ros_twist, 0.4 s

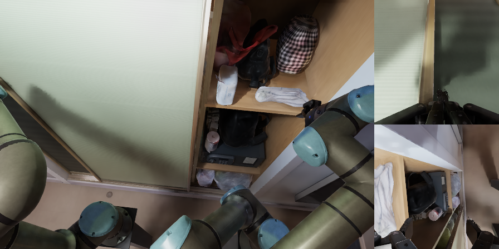R 317 -340 923, 34 0 -94, -94 9 -34, 79. L 410 772 919, 76 0 -65, 0 100 0, 0. Camera -97 2 1578, 51 3 -86, 10 -99 2

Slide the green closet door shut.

right_twist: {linear: {x: 0.000, y: 0.000, z: 0.000}, angular: {x: 0.00, y: 0.00, z: 0.00}}
right_gripper: {position: 0.079}
left_twist: {linear: {x: 0.001, y: -0.058, z: 0.001}, angular: {x: 0.00, y: 0.00, z: 0.00}}
left_gripper: {position: 0.000}
